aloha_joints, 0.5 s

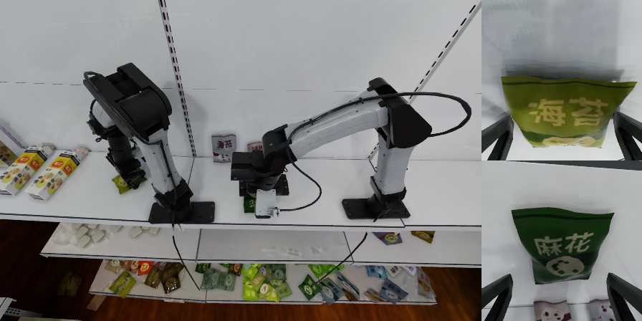R joints 90 113 82 -56 15 -92, 46 64 45, 26 4 -96, -2 100 3, 97. L joints 50 89 46 -44 -10 97, 135 518 14, -11 15 -98, -73 -68 -2, 98. Camera -334 150 617, 67 -4 -74, -3 -100 2
[0.872, 1.554, 0.803, -0.776, -0.179, 1.692, 1.00, 1.563, 1.974, 1.429, -0.982, 0.262, -1.602, 0.99]

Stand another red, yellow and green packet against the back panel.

[0.872, 1.556, 0.799, -0.777, -0.178, 1.700, 0.89, 1.561, 1.995, 1.413, -0.932, 0.268, -1.585, 1.00]
